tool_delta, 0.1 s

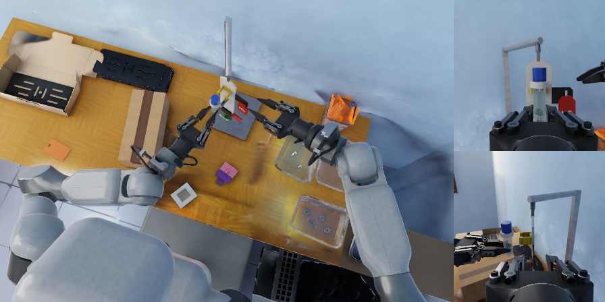R 79 901 387, -75 30 59, 61 -2 79, 39. L -35 937 394, 61 -1 79, 79 4 -61, 22. Camera 1282, 0 96 28, 100 0 0

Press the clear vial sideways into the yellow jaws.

R500499522501500500486 L501500510500500500478
